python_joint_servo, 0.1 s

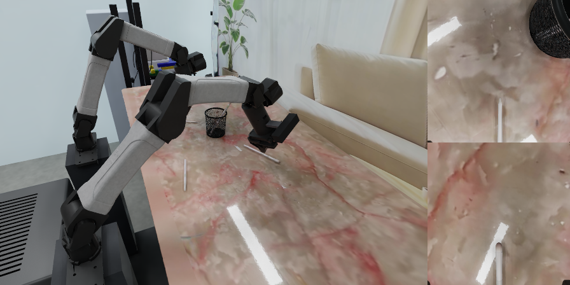R joints 15 142 129 -51 16 82, 566 -80 56, 48 -16 -87, -84 -37 -40, 32. L joints 8 117 92 -53 10 40, 401 278 54, 23 -15 -96, -54 -84 0, 33. Camera 142 -631 530, 32 76 -56, 92 -39 0
right.servo_j([0.256, 2.479, 2.251, -0.888, 0.273, 1.423])
right.gripper.move(0.032)
left.servo_j([0.141, 2.047, 1.601, -0.917, 0.175, 0.695])
left.gripper.move(0.033)

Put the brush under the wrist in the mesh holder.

right.servo_j([0.255, 2.490, 2.256, -0.894, 0.274, 1.422])
right.gripper.move(0.031)
